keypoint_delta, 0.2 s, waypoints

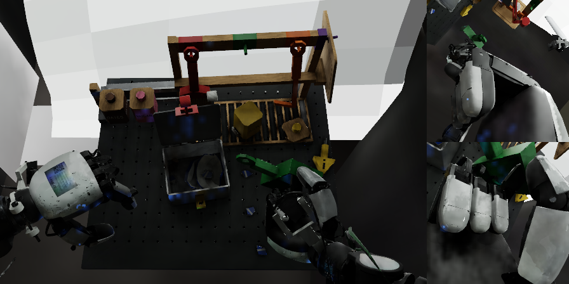R 137 679 260, 44 11 89, 47 -88 -12, 2, tips 52 92 70, 52 65 74, 28 80 14, 41 79 -2, 54 79 -14. L -168 658 179, 71 59 -40, 65 -32 69, 37, tips 39 -105 75, 39 -42 77, 23 -73 15, 37 -72 0, 53 -72 -12. Camera 851, -2 90 43, 100 2 0

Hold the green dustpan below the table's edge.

R508535474501476503490481504t500500500i500500500 L497509493510482506526474502t500499500i500500500
